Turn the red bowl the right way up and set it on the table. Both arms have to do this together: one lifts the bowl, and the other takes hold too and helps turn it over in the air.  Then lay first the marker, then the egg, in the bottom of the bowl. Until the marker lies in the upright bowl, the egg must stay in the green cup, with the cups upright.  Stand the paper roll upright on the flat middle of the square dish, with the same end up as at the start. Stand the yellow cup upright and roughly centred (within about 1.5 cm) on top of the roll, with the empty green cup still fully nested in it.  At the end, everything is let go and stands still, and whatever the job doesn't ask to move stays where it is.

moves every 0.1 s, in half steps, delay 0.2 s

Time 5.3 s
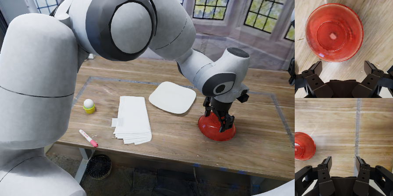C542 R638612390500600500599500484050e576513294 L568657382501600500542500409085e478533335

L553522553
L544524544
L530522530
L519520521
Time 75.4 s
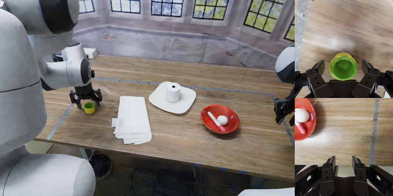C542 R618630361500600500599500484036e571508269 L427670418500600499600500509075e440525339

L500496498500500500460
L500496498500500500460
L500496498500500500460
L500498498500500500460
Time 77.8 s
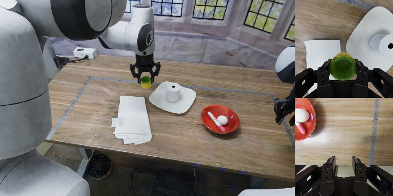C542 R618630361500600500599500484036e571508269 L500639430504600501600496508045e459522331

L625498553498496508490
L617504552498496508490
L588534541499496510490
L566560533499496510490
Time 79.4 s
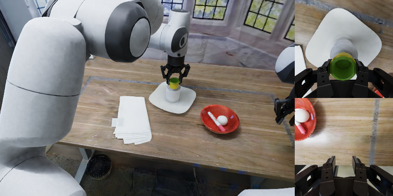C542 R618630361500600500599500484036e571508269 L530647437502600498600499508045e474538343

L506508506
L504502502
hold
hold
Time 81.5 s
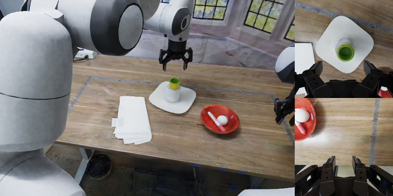C542 R618630361500600500599500484036e571508269 L529627436501600502600499509083e470529336

L458482426
L471492447
L482498463
L488502471
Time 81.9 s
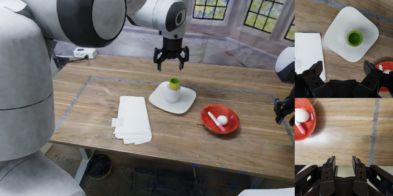C542 R618630361500600500599500484036e571508269 L522621426500600500600500509083e464521327

L491502478
L495500486
L498500492
hold
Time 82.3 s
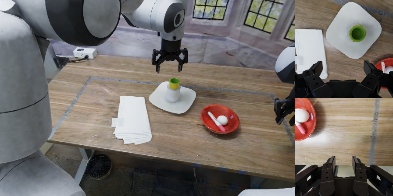C542 R618630361500600500599500484036e571508269 L521621422500600499600500509083e463519325

hold
hold
L502500504
L502500504
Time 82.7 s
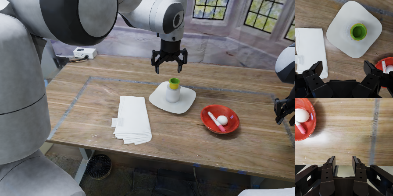C542 R618630361500600500599500484036e571508269 L520621421500600500600500509083e462519324

L502500504
L502500504
L502500504
L502500504
L502500504
L502500504
L502500504
L502500504
L502502504
L502502502
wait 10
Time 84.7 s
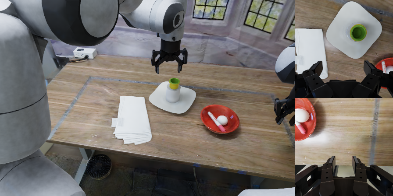C542 R618630361500600500599500484036e571508269 L520621422500600500600500509083e463519324

hold
hold
hold
hold
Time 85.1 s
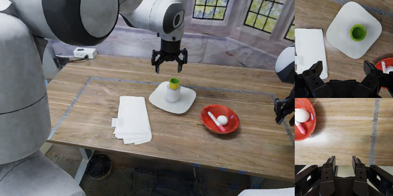C542 R618630361500600500599500484036e571508269 L521621422500600500600500509083e463519324

done
